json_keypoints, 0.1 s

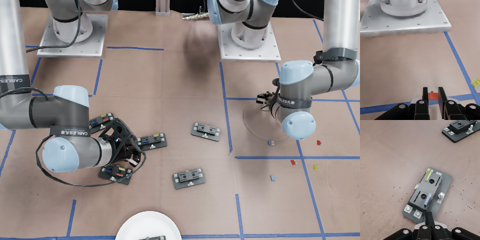R 529 -69 20, -41 48 -78, 76 65 0, 0. L 323 400 43, -77 14 -62, 15 99 4, 16. Camera 871 14 798, -50 6 -86, 2 100 6
{"right": {"points": [577.9, -126.2, 113.4, 521.4, -75.2, 20.1, 536.6, -62.2, 20.1]}, "left": {"points": [415.5, 383.4, 117.6, 326.0, 418.0, 43.4, 320.6, 382.2, 42.0]}}

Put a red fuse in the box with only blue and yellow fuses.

{"right": {"points": [577.7, -126.3, 113.4, 521.1, -75.6, 20.0, 536.6, -62.3, 20.0]}, "left": {"points": [398.6, 371.7, 154.2, 327.5, 401.7, 61.7, 325.0, 381.8, 59.4]}}
